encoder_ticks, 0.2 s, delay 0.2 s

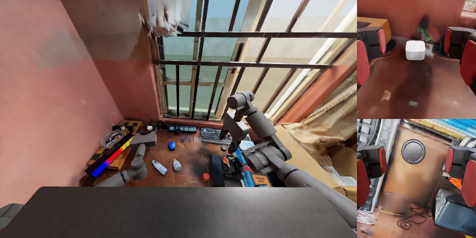R joints 157 -96 64 53 17 -117 -78, 592 -390 89, 2 -10 -99, -98 -21 0, 106. L joints -91 -95 137 -77 72 56 -87, 780 292 82, 92 14 -37, 14 -99 -4, 106. Torso joints 582. Base. Head 0 43. Camera 134 -1 795, 73 0 -68, 0 -100 0
3830,955,2775,2650,2246,718,1160,106,1016,973,3610,1174,2871,2686,1061,106,582,0,0,2048,2048,2537

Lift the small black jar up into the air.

3828,956,2781,2661,2246,717,1207,106,1016,973,3610,1174,2871,2686,1061,106,582,0,0,2048,2048,2536
